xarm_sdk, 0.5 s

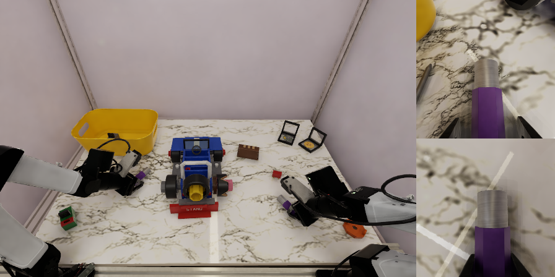R 207 -292 18, 42 26 -87, 52 -85 0, 29. L 331 271 15, 59 -39 -71, -55 -83 -1, 55. Camera -161 -1 647, 76 0 -65, 0 -100 1
right.set_servo_cartesian([206.6, -292.5, 17.7, 179.9, -29.3, 31.7])
right.set_gripper_position(263)
left.set_servo_cartesian([330.5, 270.7, 15.0, -179.5, -44.8, -34.0])
left.set_gripper_position(497)

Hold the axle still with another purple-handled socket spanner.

right.set_servo_cartesian([206.6, -292.4, 17.6, 179.9, -29.3, 31.7])
right.set_gripper_position(0)
left.set_servo_cartesian([330.9, 270.9, 15.2, -179.5, -44.8, -34.0])
left.set_gripper_position(0)
